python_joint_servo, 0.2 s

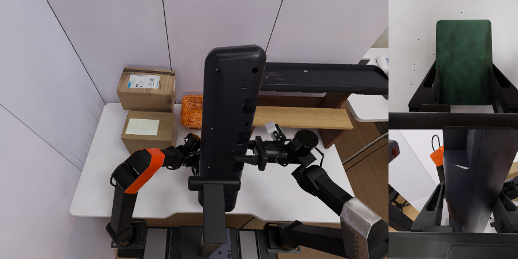R joints 28 73 -56 -19 60 21, 183 -73 339, 4 100 1, 92 -4 -38, 53. L joints -44 114 -64 2 -29 37, 252 -30 26, -1 -71 -71, -100 0 0, 51. Camera -111 40 901, 55 2 -84, 2 -100 -1
right.servo_j([0.491, 1.280, -0.978, -0.340, 1.043, 0.371])
right.gripper.move(0.053)
left.servo_j([-0.773, 1.989, -1.116, 0.029, -0.513, 0.637])
left.gripper.move(0.051)

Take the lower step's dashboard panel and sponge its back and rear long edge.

right.servo_j([0.488, 1.258, -0.985, -0.362, 1.046, 0.371])
right.gripper.move(0.014)
left.servo_j([-0.771, 1.990, -1.125, 0.040, -0.518, 0.647])
left.gripper.move(0.090)
